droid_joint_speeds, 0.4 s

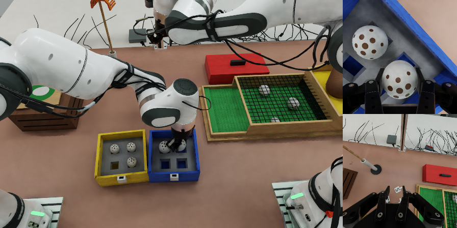R joints 25 25 26 -85 -32 122 54, 564 -14 331, 40 4 -92, 13 -99 1, 45. L joints -45 32 -24 -110 18 137 -122, 236 -54 74, 1 1 -100, 68 -74 0, 49. Camera -195 7 869, 60 -4 -80, -7 -100 0

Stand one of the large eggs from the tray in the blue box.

[0.00, 0.00, 0.00, 0.00, 0.00, 0.00, 0.00, 0.49, -0.01, 0.03, 0.01, 0.01, 0.01, 0.02, 0.00, 0.45]
